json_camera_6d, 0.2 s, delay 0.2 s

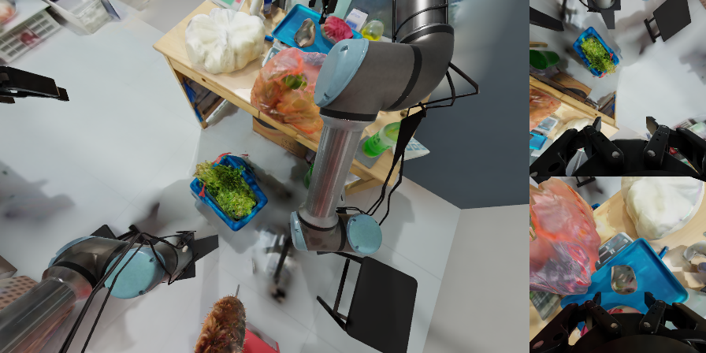R 195 -609 648, -7 28 96, -34 -91 24, 88. L -436 -155 332, -13 -22 97, -99 10 -11, 88. Camera 650, 6 -27 -96
{"right": {"position": [0.195, -0.609, 0.648], "rotation": [-0.937, 0.312, -0.156, -0.343, -0.908, 0.242], "gripper": 0.088}, "left": {"position": [-0.436, -0.155, 0.332], "rotation": [0.072, 0.971, 0.229, -0.989, 0.099, -0.109], "gripper": 0.088}}

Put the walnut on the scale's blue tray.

{"right": {"position": [0.334, -0.557, 0.635], "rotation": [-0.887, 0.424, -0.182, -0.457, -0.864, 0.212], "gripper": 0.077}, "left": {"position": [-0.436, -0.155, 0.332], "rotation": [0.072, 0.971, 0.229, -0.989, 0.099, -0.109], "gripper": 0.088}}
